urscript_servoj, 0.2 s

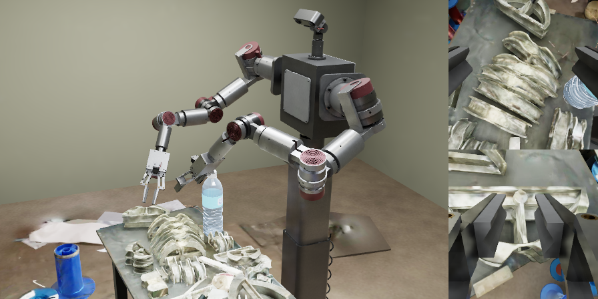R joints 151 -83 -93 -33 37 65 -68, 605 -97 103, 37 50 -78, 92 -33 23, 25. L joints 22 55 -28 -88 -75 57 4, 518 146 253, 28 -62 -73, -91 -42 0, 81. Camera 938 1679 966, -32 -88 -34, -94 34 0
servoj([2.6341, -1.4569, -1.6147, -0.5698, 0.6372, 1.1265, -1.1847]) # right
rq_move(178) # right
servoj([0.3905, 0.9581, -0.4938, -1.5360, -1.3176, 0.9908, 0.0619]) # left
rq_move(6) # left

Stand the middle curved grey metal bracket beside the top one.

servoj([2.6455, -1.4549, -1.6166, -0.5633, 0.6321, 1.1232, -1.1823]) # right
rq_move(174) # right
rq_move(1) # left
